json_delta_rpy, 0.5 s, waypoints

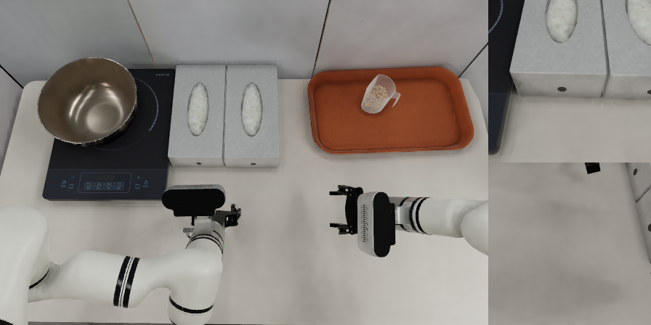R 358 -170 90, 27 47 -84, 95 0 30, 59. L 356 79 89, 54 0 -84, 0 -100 0, 60. Camera 158 -1 858, 37 3 -93, 1 -100 -3

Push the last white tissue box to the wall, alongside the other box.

{"done": true}
